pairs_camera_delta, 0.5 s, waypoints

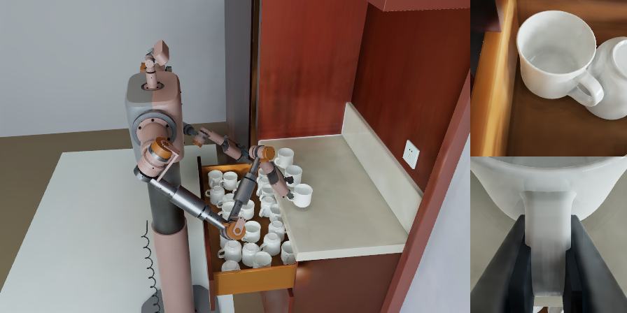R 238 168 1796, 55 64 53, 13 56 -81, 9. L 69 9 2239, 77 49 41, 15 49 -86, 78. Camera 1440, 0 -83 -56

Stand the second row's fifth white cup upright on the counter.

R: position x=+1 y=+4 z=+3 rotation rx=+0.1 ry=-0.1 rz=+0.0 grip=-9 | L: position x=-1 y=-3 z=+5 rotation rx=+1.7 ry=+0.2 rz=-0.3
